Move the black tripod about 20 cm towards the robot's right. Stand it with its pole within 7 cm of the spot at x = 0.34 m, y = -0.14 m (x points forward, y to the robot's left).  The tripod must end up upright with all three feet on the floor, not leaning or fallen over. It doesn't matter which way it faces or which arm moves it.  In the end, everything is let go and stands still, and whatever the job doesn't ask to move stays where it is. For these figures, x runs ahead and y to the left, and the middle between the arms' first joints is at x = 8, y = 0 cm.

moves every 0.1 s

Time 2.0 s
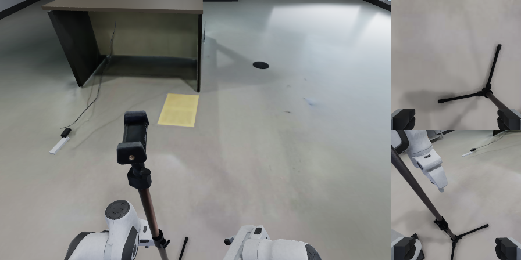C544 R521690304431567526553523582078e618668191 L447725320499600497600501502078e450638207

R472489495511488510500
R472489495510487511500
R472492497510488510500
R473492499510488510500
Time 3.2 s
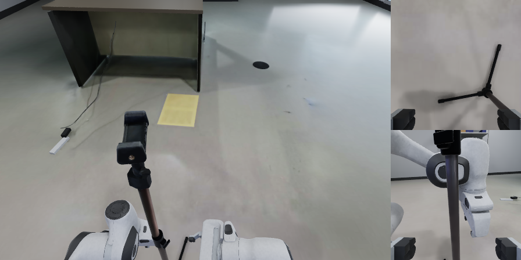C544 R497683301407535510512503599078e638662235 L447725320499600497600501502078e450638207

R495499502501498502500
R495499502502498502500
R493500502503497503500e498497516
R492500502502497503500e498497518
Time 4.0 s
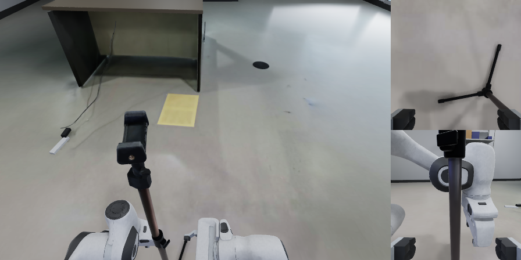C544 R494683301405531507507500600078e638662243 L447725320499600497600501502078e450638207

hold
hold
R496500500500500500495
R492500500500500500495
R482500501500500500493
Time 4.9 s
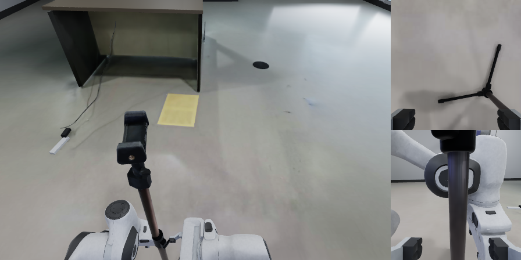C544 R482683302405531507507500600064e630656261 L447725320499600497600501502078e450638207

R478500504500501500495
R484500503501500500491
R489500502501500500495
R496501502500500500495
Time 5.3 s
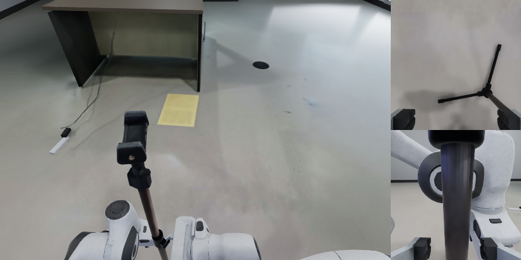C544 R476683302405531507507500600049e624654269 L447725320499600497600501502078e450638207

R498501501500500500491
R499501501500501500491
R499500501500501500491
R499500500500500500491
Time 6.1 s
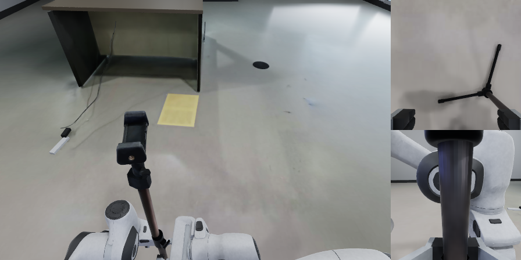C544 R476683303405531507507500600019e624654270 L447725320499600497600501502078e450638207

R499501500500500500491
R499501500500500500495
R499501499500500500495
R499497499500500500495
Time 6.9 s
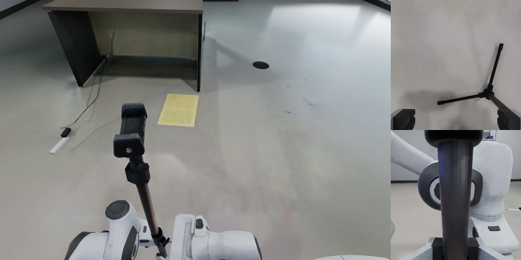C544 R476678302405531507507500600019e624652264 L447725320499600497600501502078e450638207

R499486500e496490480
R499493500
R499494501
R500496500
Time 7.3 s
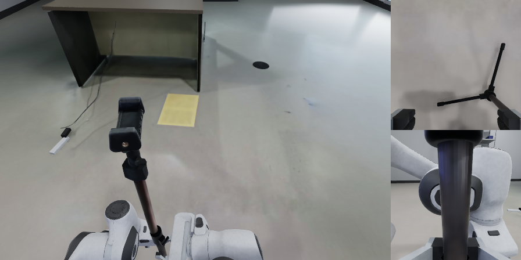C544 R476676302405531507507500600019e623649260 L447725320499600497600501502078e450638207

R500496500
R500496500
R500496500
R500496500
R500497500
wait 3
R503499501
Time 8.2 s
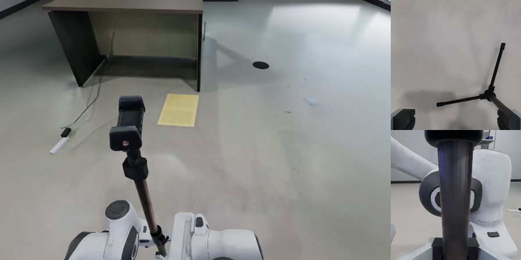C544 R476676302405531507508500600019e623650259 L447725320499600497600501502078e450638207

R506499501
R515500501
R522501500
R531501500
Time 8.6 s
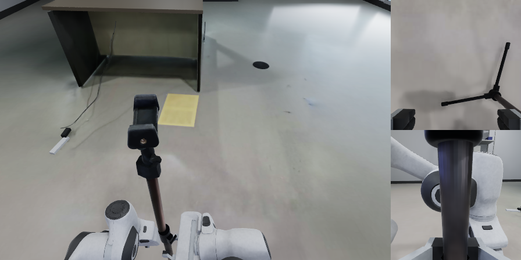C544 R482676303405531507508500600019e628652252 L447725320499600497600501502078e450638207

R535500501
R524500500
R524500500500499500500
R526500500
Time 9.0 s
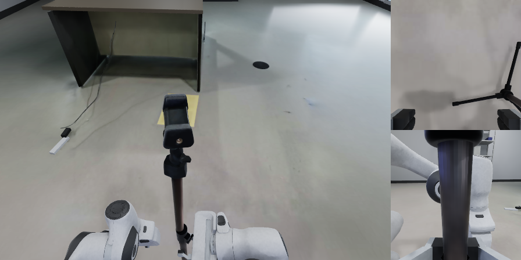C544 R495675304405531506507500600019e635659236 L447725320499600497600501502078e450638207

R531500502
R534501501
R531501500500499499500e503518459
R528500501e501516464
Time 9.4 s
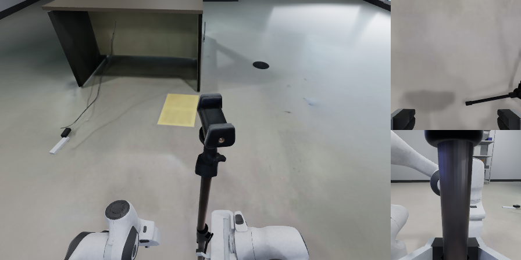C544 R507676304405531506507500600019e638667222 L447725320499600497600501502078e450638207

R531499502
R532500501500498501500
R529500500
R531500501
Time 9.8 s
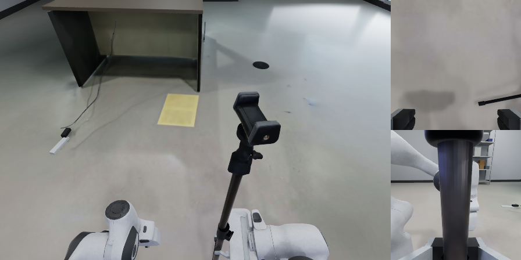C544 R521676305405531505505499600019e637675207 L447725320499600497600501502078e450638207

R531500501e491512471
R530500502e490510474
R531499501
R528500501
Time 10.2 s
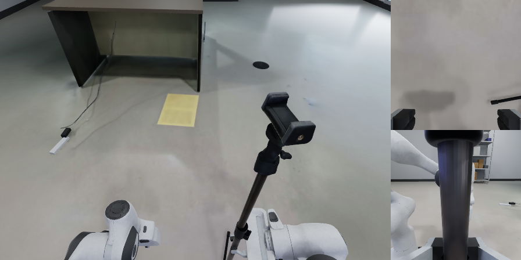C544 R532676306405531505506499600019e634679198 L447725320499600497600501502078e450638207

R525500501
R520504501499498501500
R513507501
R511507501
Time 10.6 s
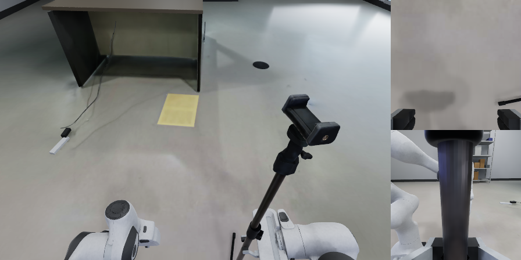C544 R540678306405531504504500600019e633681194 L447725320499600497600501502078e450638207

R508504501e493497494
R504505500e492496493
R501506501
R499507501
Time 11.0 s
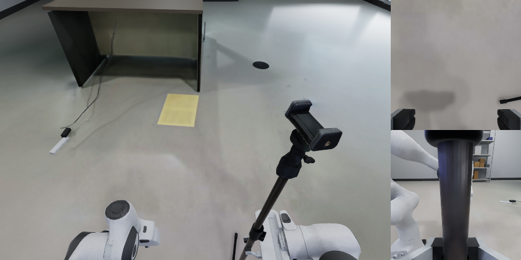C544 R542681306405531504504500600019e630681192 L447725320499600497600501502078e450638207

R499506500
R500506501
R500506501
R500503501
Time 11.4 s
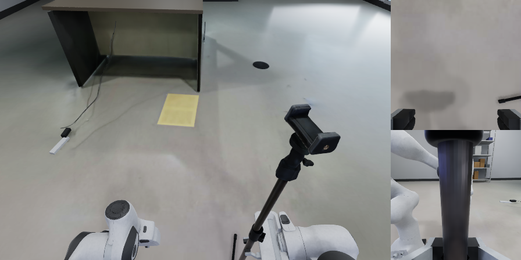C544 R542683306405531504504500600019e630681192 L447725320499600497600501502078e450638207

R499502500e497497498
R499502500e497497498
R499502501
R499502501
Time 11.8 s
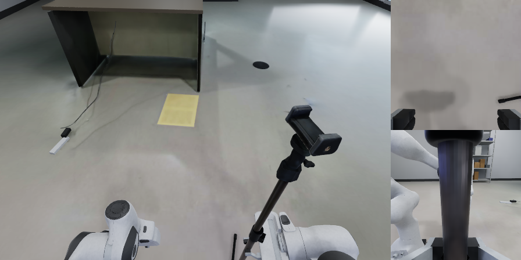C544 R542683306405531503504500600019e630681192 L447725320499600497600501502078e450638207

R499502501
R499502501
R499502501
R499502501
R499502501
R499502501
R499502501
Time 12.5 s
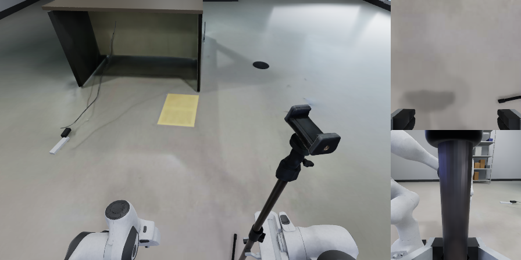C544 R542683306405530503504500600019e630680192 L447725320499600497600501502078e450638207

R499502501
R499502501500500499528
R499502501500500499528
R500501500501500500519
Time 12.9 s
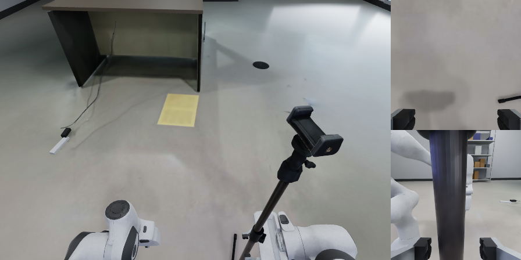C544 R541684307405531503504500600048e629679192 L447725320499600497600501502078e450638207

hold
R500498499
R500499498
R503499498500500500530
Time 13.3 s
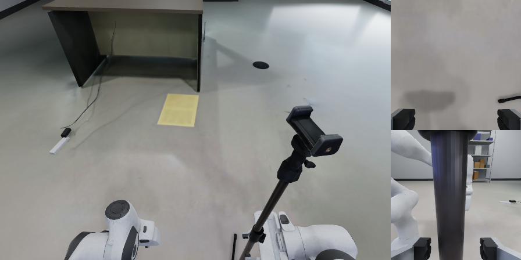C544 R542683307405531504504500600054e629680192 L447725320499600497600501502078e450638207

R507499498500500500530
R516499497500500500518
R523498497
R528499497
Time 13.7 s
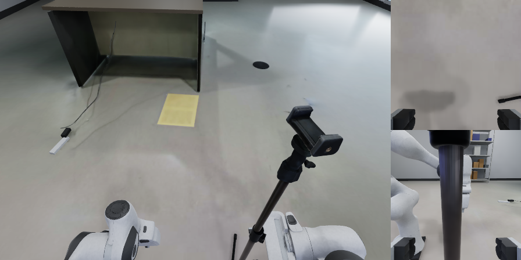C544 R548683307405531505505500600078e627681189 L447725320499600497600501502078e450638207

R526499497
R522499497e493501493
R513499497e494499495
R511500498
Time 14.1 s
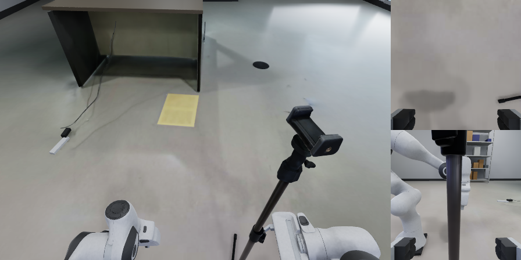C544 R556683306405531505505499600078e624682186 L447725320499600497600501502078e450638207

R510500499
R511499499
R509500499
R508500498
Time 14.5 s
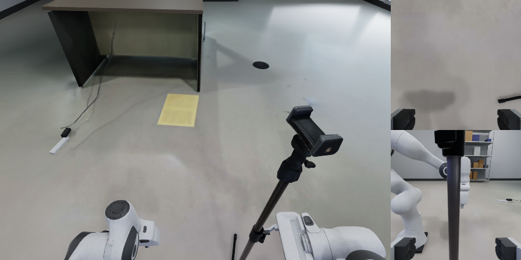C544 R560683306405531504504499600078e624682185 L447725320499600497600501502078e450638207

R506500499
R507499499
R507500499
R506500498
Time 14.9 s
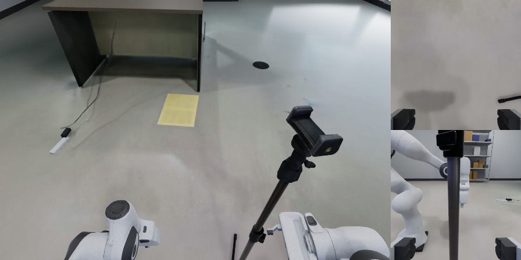C544 R562683306405531504504500600078e623682185 L447725320499600497600501502078e450638207

R503500498
Re497497500
Re498497500
hold
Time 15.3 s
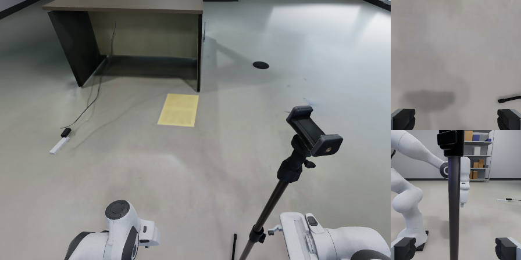C544 R563684306405531504504500600078e623681185 L447725320499600497600501502078e450638207

hold
hold
hold
hold
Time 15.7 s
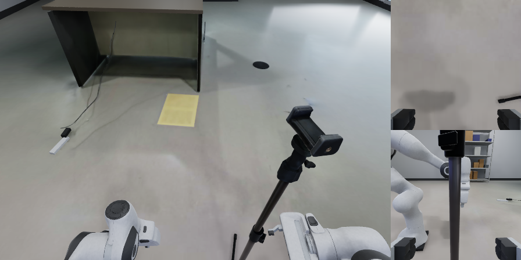C544 R563683306405531504504499600078e622681184 L447725320499600497600501502078e450638207

hold
hold
hold
hold
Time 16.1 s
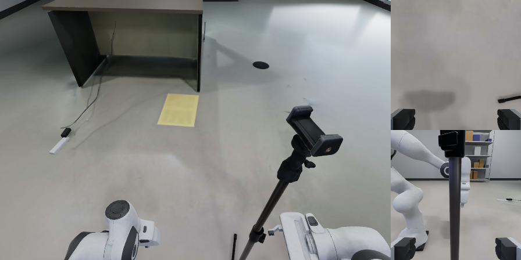C544 R563683306405531504504500600078e622681184 L447725320499600497600501502078e450638207

hold
hold
hold
hold
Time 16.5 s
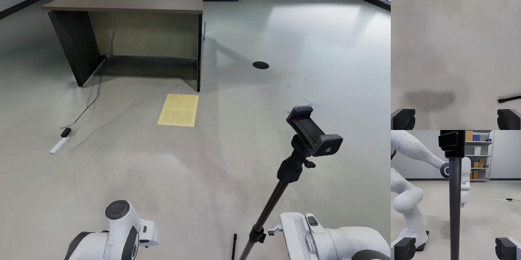C544 R563683306405531504504500600078e622681184 L447725320499600497600501502078e450638207

hold
hold
hold
hold
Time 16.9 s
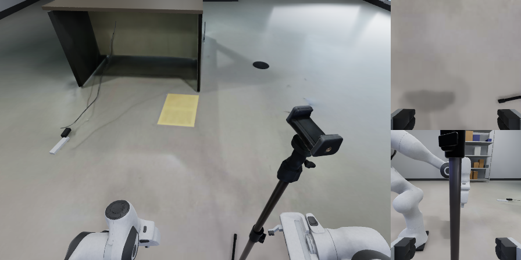C544 R563683306405531504504500600078e622681184 L447725320499600497600501502078e450638207

done
